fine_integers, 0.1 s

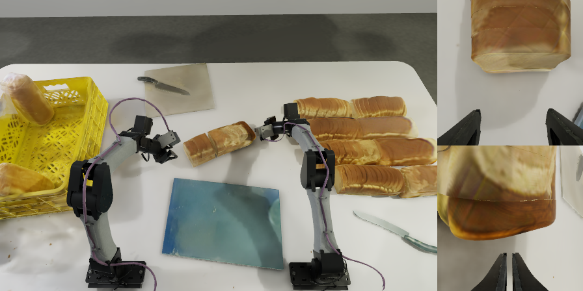R 608 -185 46, 31 78 -55, 67 23 71, 4. L 454 194 99, 27 -54 -80, -89 -46 1, 51. Camera -91 -23 1002, 54 2 -84, 1 -100 -2
60835,-18469,4575,-12268,-23938,-14534,408,45380,19449,9863,23026,-13979,7650,5051

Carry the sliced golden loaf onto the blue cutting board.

61349,-18153,4120,-12393,-23698,-14904,460,45565,18571,6504,23508,-13704,7521,4978
